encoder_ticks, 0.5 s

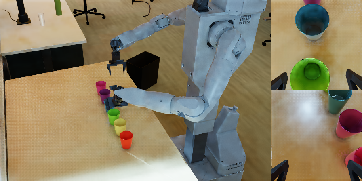R joints -11 -65 26 97 -23 -11 64, 509 -322 157, 12 69 -71, 99 -17 0, 90. L joints 51 35 -68 -84 17 32 55, 608 3 130, 1 -58 -81, -100 -3 0, 89. Torso joints -277. Base. Head 0 55. Camera 948 1524 1306, -25 -79 -56, -95 30 0
1919,1308,2348,3147,1785,1919,2771,90,2627,2447,1275,1091,2241,2409,2669,89,-277,0,0,2048,2047,2678

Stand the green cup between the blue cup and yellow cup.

1919,1308,2348,3147,1785,1919,2771,90,2495,2607,1372,832,2330,2529,2522,90,-277,0,0,2048,2048,2679
